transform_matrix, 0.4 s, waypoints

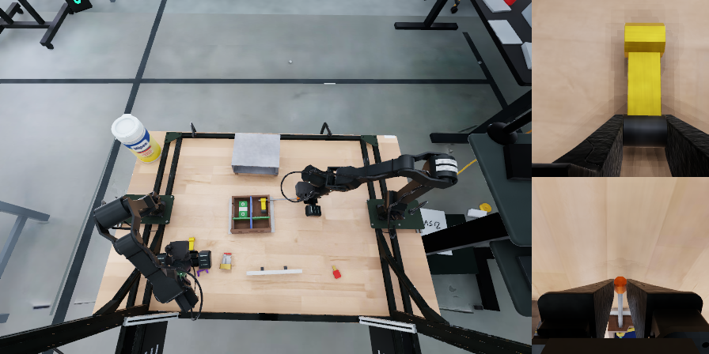R 55 -122 30, -2 49 -87, -100 -6 -1, 12. L -166 303 15, 49 4 -87, 8 -100 0, 20. Camera -243 14 920, 40 1 -92, 2 -100 0
right matrix: 0.055 -0.998 -0.017 0.055 -0.870 -0.057 0.489 -0.122 -0.490 -0.012 -0.872 0.030; gripper: 0.012
left matrix: 0.868 0.076 0.492 -0.166 0.066 -0.997 0.038 0.303 0.493 -0.001 -0.870 0.015; gripper: 0.020

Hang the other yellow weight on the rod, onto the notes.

right matrix: 0.055 -0.998 -0.018 0.055 -0.870 -0.057 0.490 -0.122 -0.490 -0.011 -0.872 0.030; gripper: 0.000
left matrix: 0.867 0.076 0.493 -0.165 0.066 -0.997 0.038 0.304 0.494 -0.001 -0.869 0.044; gripper: 0.000
